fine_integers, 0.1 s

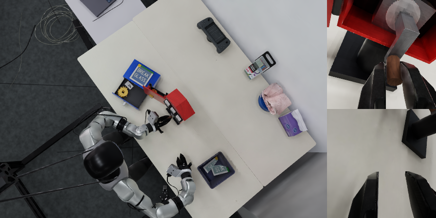R 275 -178 93, 29 77 -58, 72 22 65, 24. L 348 16 87, 96 -15 -24, -1 -87 49, 14. Camera 229 -99 1504, 9 12 -99, 80 -60 0
27490,-17783,9266,-12876,-23470,-13740,2432,34815,1612,8740,21553,4058,16168,1358

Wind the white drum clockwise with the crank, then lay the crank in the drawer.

27492,-17784,9272,-12874,-23473,-13725,2446,34675,2424,8747,21517,4196,16111,0
